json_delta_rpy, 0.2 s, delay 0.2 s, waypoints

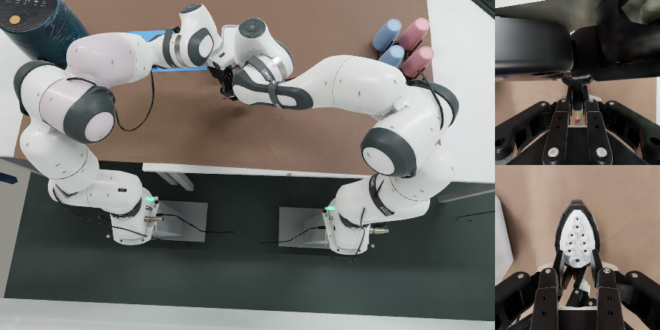R 389 1 105, -1 5 -100, -100 -8 0, 32. L 387 39 73, -35 -35 -87, -93 3 36, 15. Camera -142 -28 1145, 24 1 -97, 4 -100 0

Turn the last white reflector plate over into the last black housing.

{"right": {"position": {"x": -0.4, "y": -0.7, "z": 0.1}, "rotation": {"roll": 0.1, "pitch": 0.0, "yaw": 0.3}, "grip": 0.52}, "left": {"position": {"x": 0.7, "y": -0.7, "z": -0.4}, "rotation": {"roll": 0.1, "pitch": -0.5, "yaw": 0.2}, "grip": 0.00}}
